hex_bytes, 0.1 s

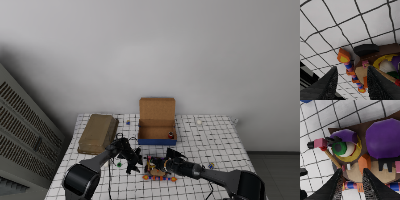R 53 839 280, -33 89 31, 89 40 -20, 24. L -60 852 274, 38 91 -20, 36 5 93, 36. Camera 936, 0 73 69, 100 0 0

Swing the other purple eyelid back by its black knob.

8168427DE8037DA8CABFE7F67CA80380F88A8B4A40
